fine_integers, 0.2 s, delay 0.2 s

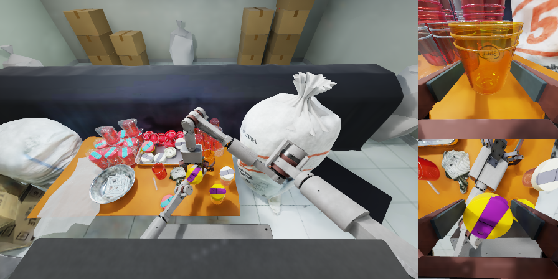R 491 77 202, 1 0 -100, -3 -100 0, 75. L 678 4 46, 82 -49 -29, -51 -86 0, 77. Base. Camera 115 -1 842, 68 1 -73, 0 -100 0
49091,7684,20214,-31382,473,-105,7547,67796,392,4613,22199,-6096,16445,7718,0,0,0

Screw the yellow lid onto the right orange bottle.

49103,7682,20222,-31396,463,-117,7086,67668,535,4860,22178,-6053,16510,4692,-1,1,-4
